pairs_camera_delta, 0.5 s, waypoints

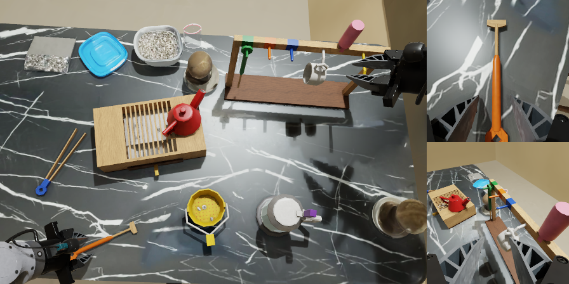R 290 -147 649, -72 -24 65, 52 -81 28, 31. L -316 262 787, 35 11 93, 41 87 -26, 40. Camera 854, 4 -30 -95

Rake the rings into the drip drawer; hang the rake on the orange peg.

R: position x=+0 y=+0 z=+0 rotation rx=-0.1 ry=+0.0 rz=+0.0 grip=+1 | L: position x=+0 y=+1 z=+0 rotation rx=-0.2 ry=-0.1 rz=-0.1 grip=-40
